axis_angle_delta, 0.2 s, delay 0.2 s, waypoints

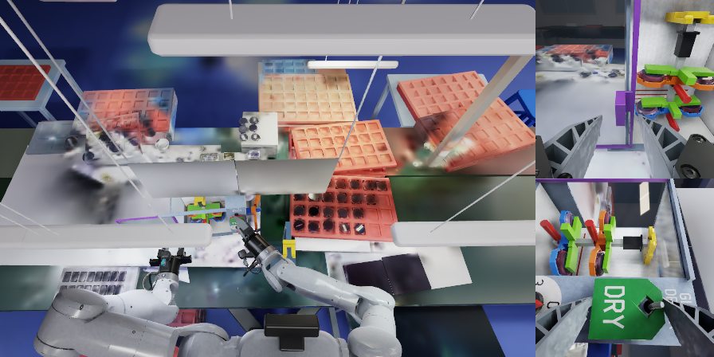R 425 162 257, 75 66 -1, 0 1 100, 67. L 360 391 216, 93 11 -35, 12 -99 0, 37. Camera 30 56 1284, 49 0 -87, 1 -100 1

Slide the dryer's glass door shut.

right position: -1.5 -0.2 0.8; rotation: -0.38 0.47 -0.80 0.3; gripper: 2.5
left position: 2.6 0.4 -1.1; rotation: -0.26 -0.96 0.04 0.7; gripper: 3.6
